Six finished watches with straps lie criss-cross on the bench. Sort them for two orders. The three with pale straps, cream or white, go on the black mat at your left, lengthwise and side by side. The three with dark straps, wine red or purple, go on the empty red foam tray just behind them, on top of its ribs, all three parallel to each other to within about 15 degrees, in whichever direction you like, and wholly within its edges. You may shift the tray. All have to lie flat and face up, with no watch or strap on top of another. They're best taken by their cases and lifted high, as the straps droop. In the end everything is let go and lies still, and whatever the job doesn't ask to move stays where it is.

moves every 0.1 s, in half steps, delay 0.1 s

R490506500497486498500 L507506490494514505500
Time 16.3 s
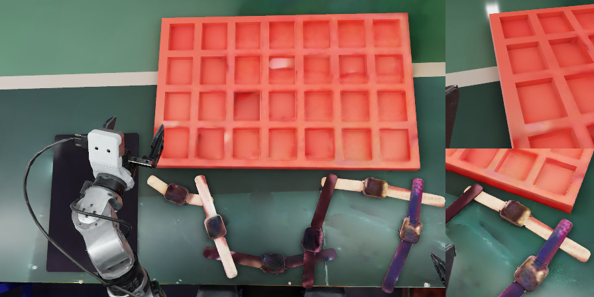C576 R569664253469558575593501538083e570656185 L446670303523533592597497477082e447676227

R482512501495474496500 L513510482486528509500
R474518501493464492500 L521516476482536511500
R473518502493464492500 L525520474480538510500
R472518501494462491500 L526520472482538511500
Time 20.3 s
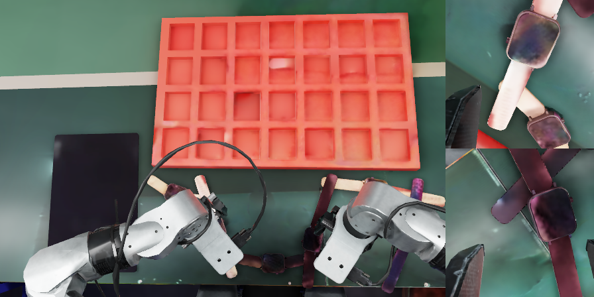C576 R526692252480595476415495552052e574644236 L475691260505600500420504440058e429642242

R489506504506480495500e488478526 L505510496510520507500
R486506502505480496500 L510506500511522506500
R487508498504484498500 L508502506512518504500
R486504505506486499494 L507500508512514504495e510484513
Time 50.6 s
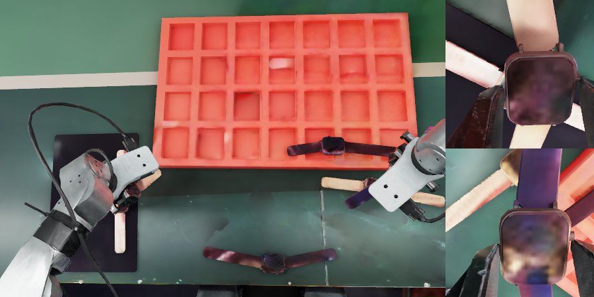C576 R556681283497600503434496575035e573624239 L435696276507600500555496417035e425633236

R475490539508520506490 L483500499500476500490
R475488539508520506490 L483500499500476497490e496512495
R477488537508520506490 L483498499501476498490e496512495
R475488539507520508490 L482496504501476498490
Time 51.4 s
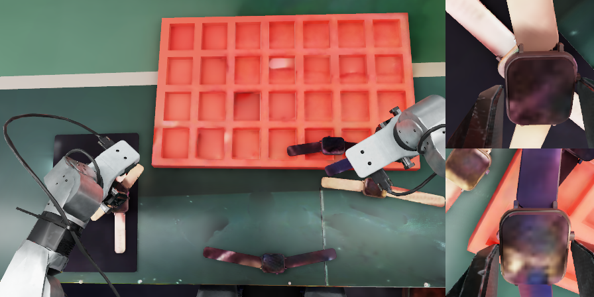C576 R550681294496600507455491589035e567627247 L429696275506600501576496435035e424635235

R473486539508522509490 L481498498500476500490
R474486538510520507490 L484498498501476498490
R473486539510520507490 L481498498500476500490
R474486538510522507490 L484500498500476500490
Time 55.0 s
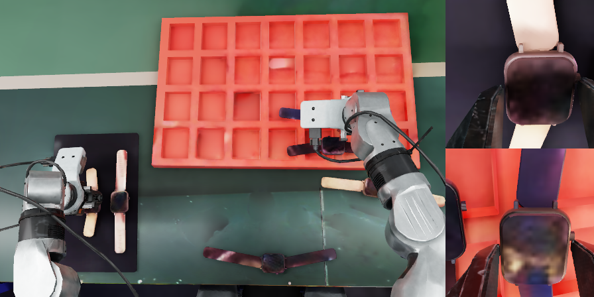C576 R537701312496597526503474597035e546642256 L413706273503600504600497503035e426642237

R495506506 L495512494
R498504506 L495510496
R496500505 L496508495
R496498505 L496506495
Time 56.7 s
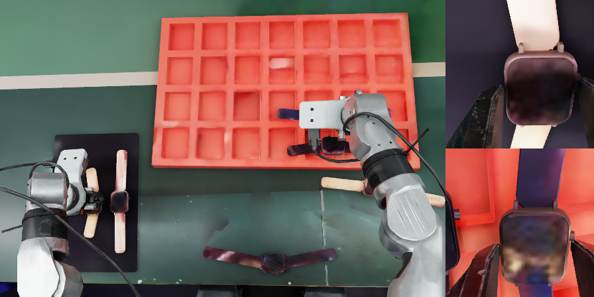C576 R537703313496596527502473596036e545643256 L413708273502600504600498503035e427643238

R500498500501500498513 L500500500502500501514
hold
hold
L503498502
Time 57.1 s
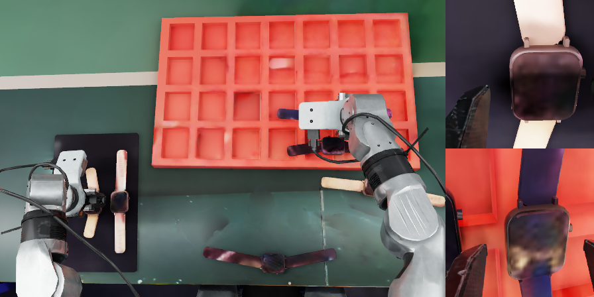C576 R537703313496596527502473596049e545643256 L413708272501600504600499504049e426643237

hold
R499488502 L502488501
R500476500 L500478500
R499478502 L500480500
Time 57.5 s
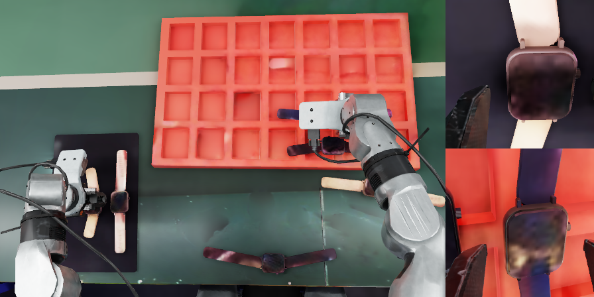C576 R537702313496596528502472596049e546642256 L413707273501600504600499504049e426642237

R494482501 L504476501
R493486500 L508474499500504497500
R493482500 L510466500501506496500
R496482499 L510466500501506496500
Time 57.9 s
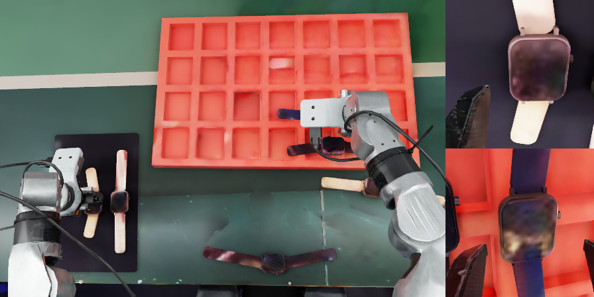C576 R537699313497596528501472596049e547640256 L413701273502600505600497503049e425640236

R497482500 L510468497500506497500
R494484501 L510472497498506499500
R494482501 L516478495500512497500
R496480499 L523484493501516498500
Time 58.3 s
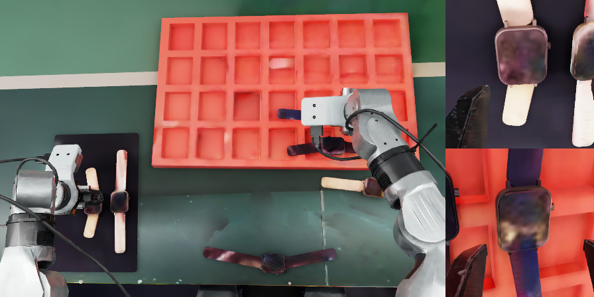C576 R538697313498596528501472596049e548639256 L415697273505600505600495500049e424637235

R496478499499500504500 L528484493502520497500
R494478498 L536484495505520494500
R494480498 L531486499504518495500
R494480495 L534490498505520494500e494480488
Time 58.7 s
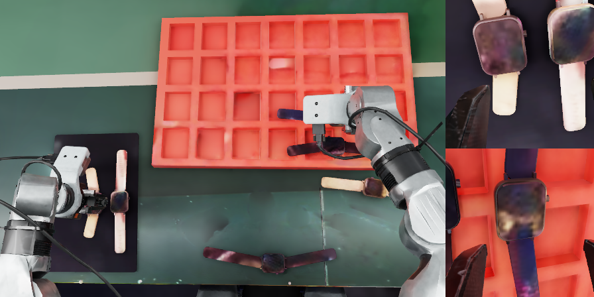C576 R538694313498596527501473596049e550637256 L419694271507600505599494489049e423635232

R495480494496500505500 L535492497504522495500e496482489
R494478491496500505500 L537496491504522495500
R496478492496502505500 L540502490502522494500
R495482494 L531498496504518495500
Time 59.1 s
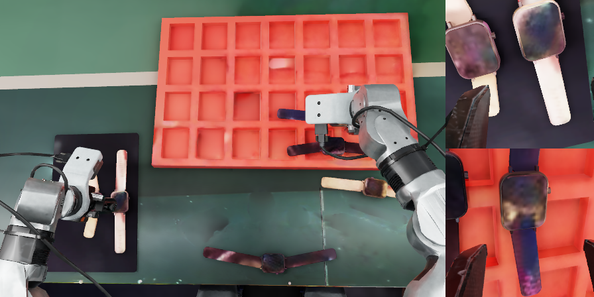C576 R539691311497597526502474597049e552636256 L424693270510599506597492477049e422632230

R494488491498502506500 L530496500504518495500
R497490488497502508500 L531496499504520495500
R498490486495502506500 L537498498505522494500
R498492483495502506500 L538498496505522494500
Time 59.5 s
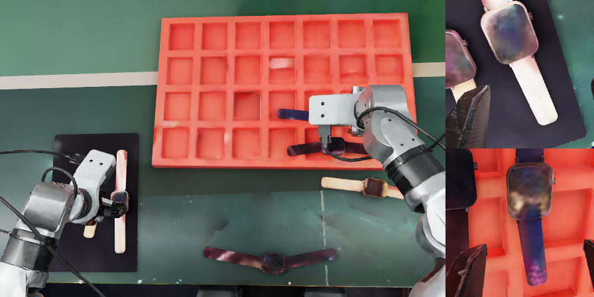C576 R540689309497597524503476597049e554634255 L430692269513599506593490465049e422632229

R495494486495500506500 L530500497504516495500
R498496486495502506500 L531498499504516495500
R497500485495502506500 L532498497504518495500
R501502483495502506500 L535498497505522494500
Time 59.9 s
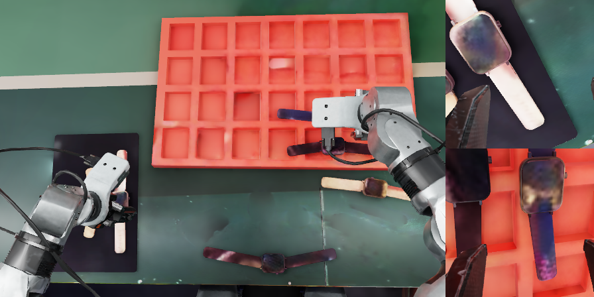C576 R541689307496597522504478598049e556633254 L434693268516599506589488457049e421631228

R500502480494502505500 L538498496505522494500
R498502486495502506500 L530500497504518495500
R498502486495502506500 L530500497505518496500
R499502484495502506500 L531500496505518496500
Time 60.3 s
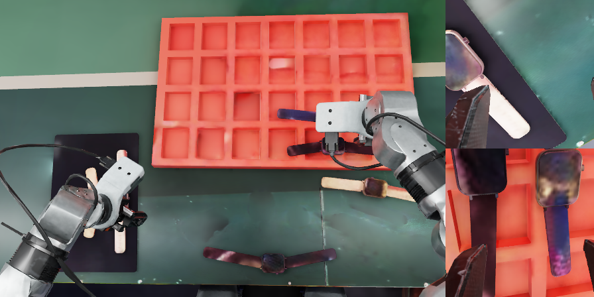C576 R542689304495598519505481598049e558633253 L440692267519598505583486447049e421631228

R501502483495504506500 L535500494505520496500
R498502483495504506500 L536498495505520496500
R497502485495502506500 L535498497505518494500
R498502486495502506500 L536498495505518494500
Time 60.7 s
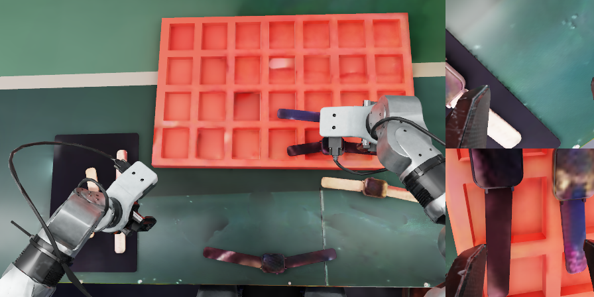C576 R543690302495598517507484598049e560633252 L444693265521598505577487438049e421631228

R499502484495502506500 L539500495505518494500
R499502484495504506500 L540500493505520494500
R498500483495504506500 L542500492505520494500
R497502485496502505500 L540498493505520494500
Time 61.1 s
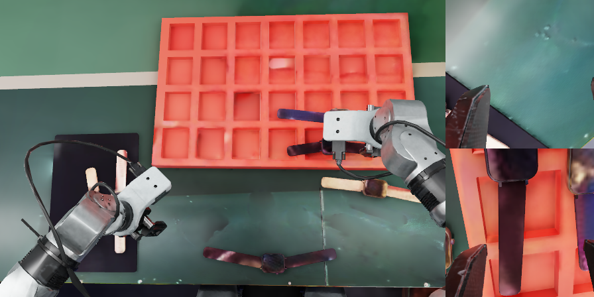C576 R545691299494599514508486599049e562633251 L450693264524597504570486430049e421632228

R496500489496502505500 L531498496505514494500
R496500489496502505500 L532498494505512494500
R497500488496504505500 L535498494505514494500
R498502486496502505500 L539498492505516494500
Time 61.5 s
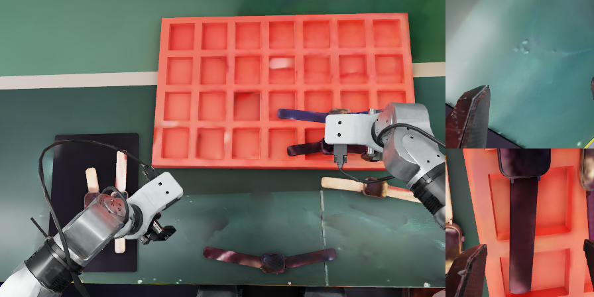C576 R545691297494599513509488599049e563633250 L455693262526596504563486424049e421632229

R498502486496502505500 L540500490505518494500
R498502486496502505500 L540498490506518492500
R498500486496504505500 L537498491505516494500
R497500488496504505500 L536498489505514494500
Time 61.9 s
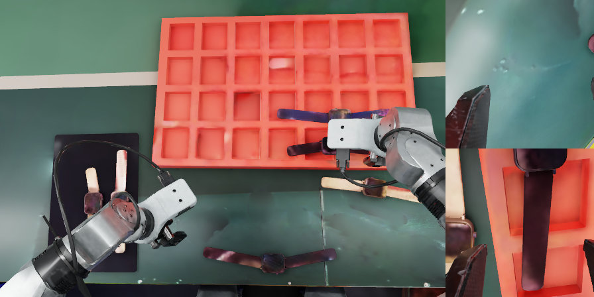C576 R546692295494599510510490599049e564633249 L460693261529596504555486418049e422633229

R497500488496504505500 L538500489505514494500
R497500488496502505500 L540498487505516494500
R498500486496502505500 L541498489504516491500
R498500486496502505500 L540498487504516491500
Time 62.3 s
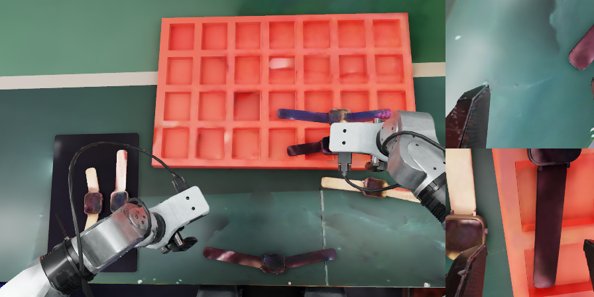C576 R547692293494599509511492599049e565633248 L465693259532595503548487413049e422634231

R498502486496504505500 L538498489506516492500
R498502486496504505500e509510492 L540498487506516492500
R498500486496504505500 L539498485504514491500
R498498489 L539498485504514491500
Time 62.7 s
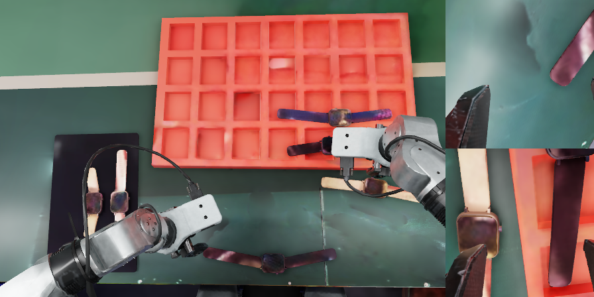C576 R548693290493600506513495599049e566633247 L471693257535593503540488409050e423636232

R500494493 L539498485503514492500
R500498490499502502500 L542498484506514492500
R497498490 L539498485505514494500
R498502489498502503500 L537498485505514494500
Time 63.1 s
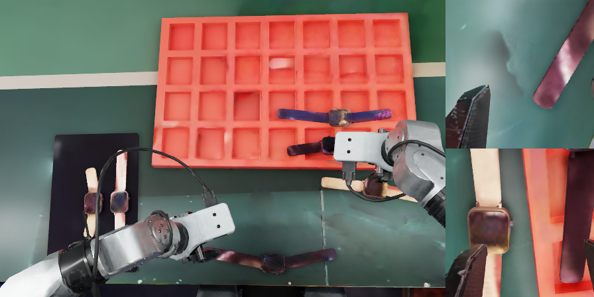C576 R548693288493600505514496599049e568633246 L477693255539592503533489406050e424637234

R500502487 L536500482503514492500
R500502487496504505500 L535500484504514491500
R497500488496504505500 L536500482504514491500
R497502488496504505500 L539500482504514491500
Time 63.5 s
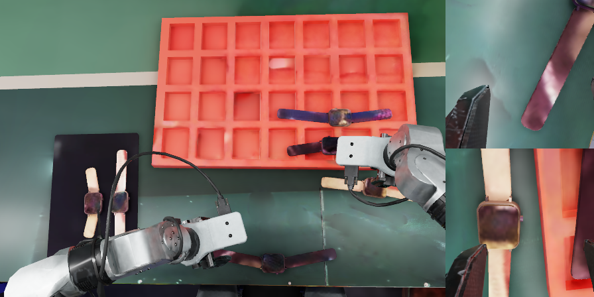C576 R549694285493600503515498599049e569633245 L483693252543590502524491403050e425640237

R497502488 L538500483503514492500
R498502489 L536502482503514492500
R497502490499502504500 L535504481503512492500
R497504490 L535504481503512492500
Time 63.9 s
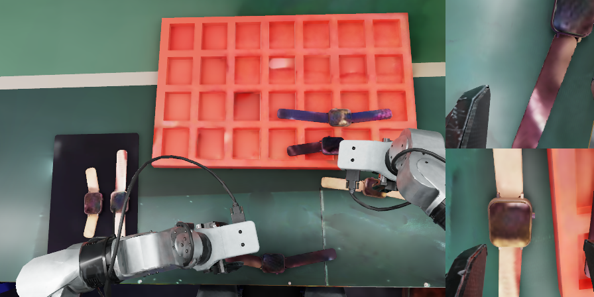C576 R550695283493600501516500599049e570633244 L488693250547588502518492402050e427642239

R497504490498504503500 L535504481503512492500
R497504490 L531502483503512492500
R497504490 L527502485502512494500
R497504490 L525502487502510494500
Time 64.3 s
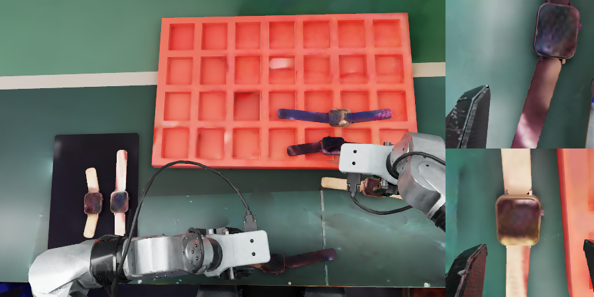C576 R551696282493600500517501599049e570633243 L493694248550587500511494401050e429645241

R496500495 L520502490502508494500
R494502498 L516504492504506495500
R494502498499502504500 L517506491502508494500
R496504499 L520506487501508496500
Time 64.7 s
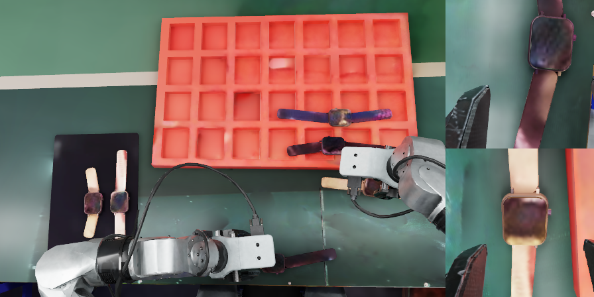C576 R551697280494600500517501598049e571634242 L496695247552586499507495400050e431647242

R494504498 L520506490501508496500
R494506498 L517506491501506496500
R494504498 L513506492502506497500
R494504498 L514504491501506496500
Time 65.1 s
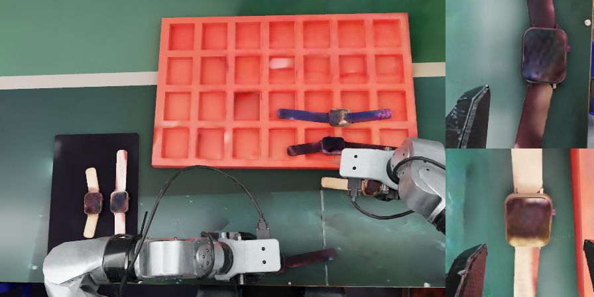C576 R551697280493600500518502598049e571634242 L498696246553585498504495400050e432648243

R493504500 L514504491501506496500
R494504501 L514504491501506496500
R494502501 L514506491501506496500
R494504498499502504500 L517504491501506496500
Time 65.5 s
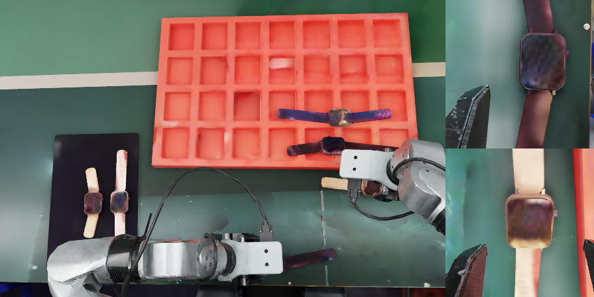C576 R551698280493600500517502598049e571634242 L499696245553585498502496400050e433650243

R494504498 L517504491501506496500
R494504498 L516504489501506496500
R494504498 L514506491501504496500
R496504499 L514504491499504494500
